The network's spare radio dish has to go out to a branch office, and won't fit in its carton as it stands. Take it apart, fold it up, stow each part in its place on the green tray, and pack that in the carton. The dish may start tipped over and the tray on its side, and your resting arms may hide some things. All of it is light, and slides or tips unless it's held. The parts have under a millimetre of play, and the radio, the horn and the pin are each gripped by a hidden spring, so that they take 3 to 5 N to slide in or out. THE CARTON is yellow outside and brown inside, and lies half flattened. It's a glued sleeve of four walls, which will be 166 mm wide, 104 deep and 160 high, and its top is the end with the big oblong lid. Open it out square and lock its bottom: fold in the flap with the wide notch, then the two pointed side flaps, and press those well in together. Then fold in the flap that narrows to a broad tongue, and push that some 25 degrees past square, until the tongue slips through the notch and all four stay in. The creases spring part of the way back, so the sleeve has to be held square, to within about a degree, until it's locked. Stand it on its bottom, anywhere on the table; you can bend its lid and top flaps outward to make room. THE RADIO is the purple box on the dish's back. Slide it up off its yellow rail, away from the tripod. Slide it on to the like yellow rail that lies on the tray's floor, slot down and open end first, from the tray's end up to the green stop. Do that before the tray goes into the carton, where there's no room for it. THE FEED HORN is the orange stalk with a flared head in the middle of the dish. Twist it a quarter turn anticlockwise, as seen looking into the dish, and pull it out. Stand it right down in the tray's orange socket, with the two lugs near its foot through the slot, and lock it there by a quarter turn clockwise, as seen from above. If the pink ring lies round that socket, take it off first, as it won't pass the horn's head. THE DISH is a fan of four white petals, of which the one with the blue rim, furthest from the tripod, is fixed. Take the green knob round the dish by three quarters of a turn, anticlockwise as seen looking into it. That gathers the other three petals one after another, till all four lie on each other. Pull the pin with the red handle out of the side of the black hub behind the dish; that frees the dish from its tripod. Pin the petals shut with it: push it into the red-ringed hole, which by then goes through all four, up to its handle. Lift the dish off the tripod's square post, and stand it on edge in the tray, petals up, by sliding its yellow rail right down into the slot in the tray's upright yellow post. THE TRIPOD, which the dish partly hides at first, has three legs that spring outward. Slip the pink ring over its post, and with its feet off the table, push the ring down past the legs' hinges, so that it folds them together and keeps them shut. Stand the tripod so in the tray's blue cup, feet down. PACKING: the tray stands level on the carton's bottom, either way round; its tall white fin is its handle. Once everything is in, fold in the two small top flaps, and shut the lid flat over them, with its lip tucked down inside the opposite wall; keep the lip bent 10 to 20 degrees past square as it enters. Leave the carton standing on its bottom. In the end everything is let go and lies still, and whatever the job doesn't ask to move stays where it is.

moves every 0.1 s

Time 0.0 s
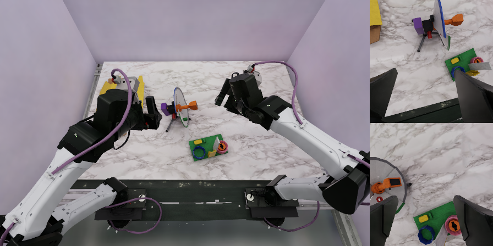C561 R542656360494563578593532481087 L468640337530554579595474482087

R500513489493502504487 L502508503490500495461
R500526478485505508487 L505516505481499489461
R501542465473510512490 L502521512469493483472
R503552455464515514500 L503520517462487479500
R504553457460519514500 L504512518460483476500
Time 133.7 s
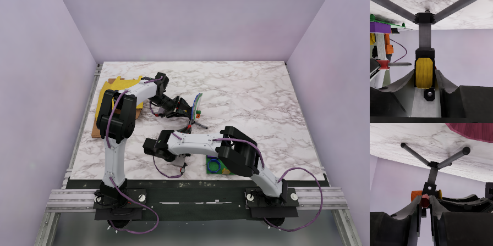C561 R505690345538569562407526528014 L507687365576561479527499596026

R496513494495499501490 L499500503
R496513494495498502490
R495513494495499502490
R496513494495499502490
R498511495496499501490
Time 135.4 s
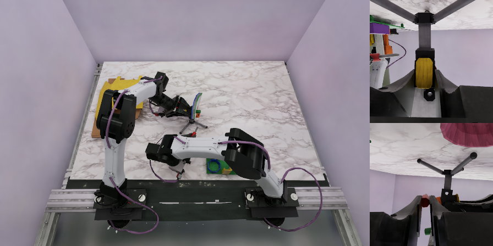C561 R510690337534577555411506546014 L507687366576562480527498596026

R528468494510542542490
R527477496509543542490
R525483499509544541490
R522486500509543542490
R518486501509543542490
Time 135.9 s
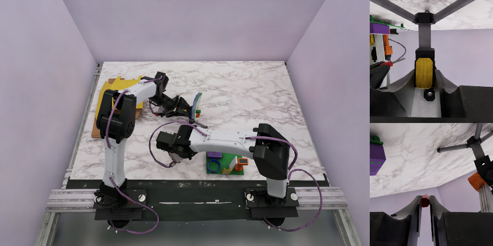C561 R521684335525583549446470578014 L507687366576562480527498596026

R516486502508543543490
R513487503508544544490
R511488504507544544490
R508489505507544544490
R505489506506543544490
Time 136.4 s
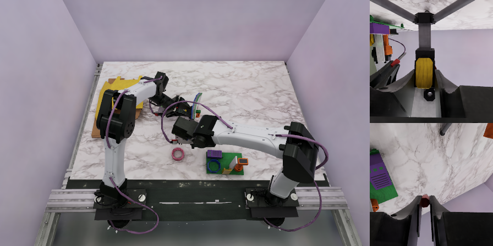C561 R530682335512588547504453588014 L507687366576562480527498596026

R503489507506543544490
R501488509505542544490
R499487511505542545490
R497486513505542545490
R495485514504542546490
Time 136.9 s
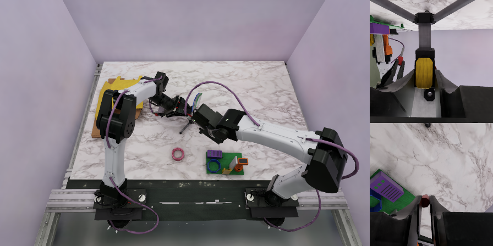C561 R536681337498588548562463569014 L507687366576562480527498596026

R494484515504541546490
R493482518503540547490
R492480519503539548490
R490476522503538549490
R489474523503538549490
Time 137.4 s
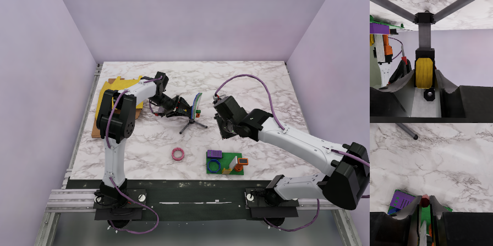C561 R540680340484584552595499530014 L507687366576562480527498596026

R489471525503537550490
R490469527503536550490
R491467528503534551490
R491463530503533552490
R492461531503532552490
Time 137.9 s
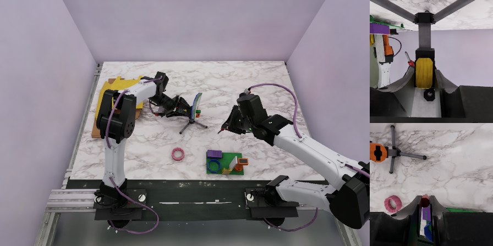C561 R543677346471574561588545487014 L507687366576562480527498596026

R493460532504531552490
R495462532504529550490
R497464532504527548490
R494466531505524544490
R490468530505521542490
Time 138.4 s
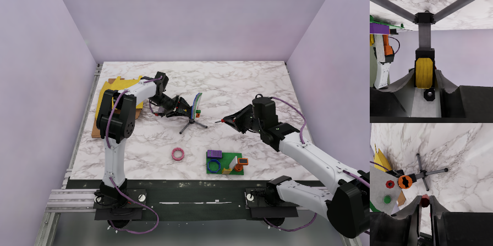C561 R545675353465562570549576457014 L507687366576562480527498596026

R480471527506516536490
R473474527506512531490
R468478525507508523490
R464480522508505517490
R470479520509504512490
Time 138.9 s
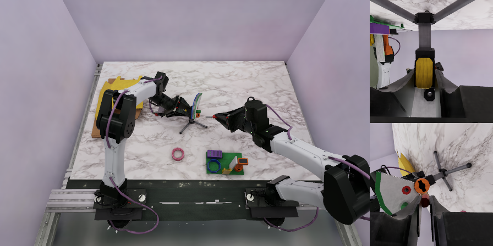C561 R535677357458556572526583451014 L507687366576562480527498596026

R477478520509505509490
R487474520510505508490
R492470519510505508490
R495467518511504508490
R495468517510504508490
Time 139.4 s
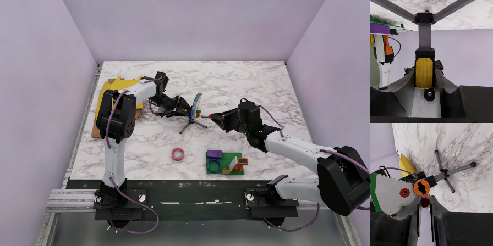C561 R532679358459555573524584450014 L507687366576562480527498596026

R495469516510503507490
R495470515509503507490
R495472513509502506490
R496477510507501505490
R498485506505501503490
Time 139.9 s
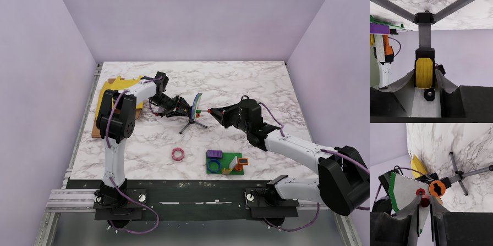C561 R531673362458547577518588456014 L507687366576562480527498596026

R499493502
R500497500
hold
hold
hold
R498499500
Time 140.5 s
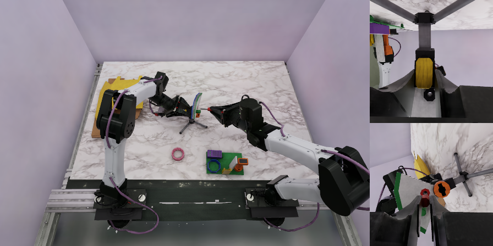C561 R531671362458546578517589457014 L507687366576562480527498596026

R496500502
R496501503
R496503503
R498507502
R499509501497500499490
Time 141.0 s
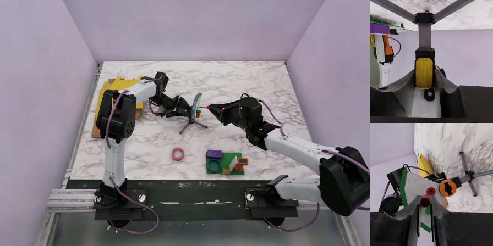C561 R529669363457544579516590459014 L507687366576562480527498596026

R499510501497500499490
R500510501497500499490
R500510501497500498490
R500509500
R500505500
R500503499
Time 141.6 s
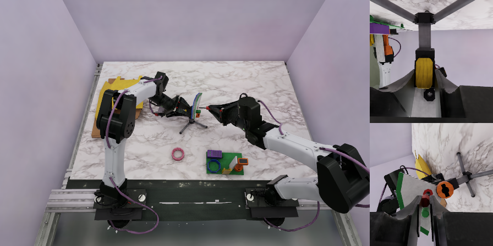C561 R529671364458545578517589458014 L507687366576562480527498596026

R500503499
R501503499
R501503499
R500502499
hold
hold
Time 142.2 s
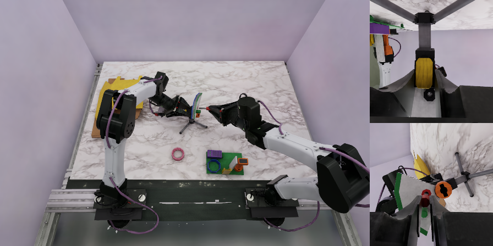C561 R529671363458546578517588457014 L507687366576562480527498596026

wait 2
R499500501
R498500502
R497500502
R496500502
R495500502
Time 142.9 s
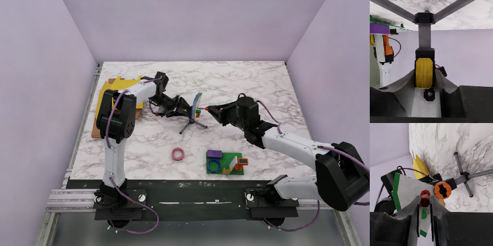C561 R528672364458547578518588456014 L507687366576562480527498596026

R495499502
R495499503
R495498503
R496497503
R496497502
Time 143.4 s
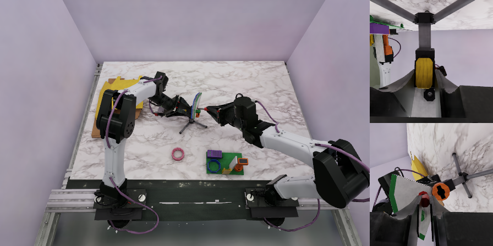C561 R528673364459548577519587455014 L507687366576562481527498596026

R496495502502499502490
R496494501502499502490
R496494501502499502490
R496494501502499502490
R496494501502499502490
R496494501502499502490
R496494501502499502490
R497494501502499502490
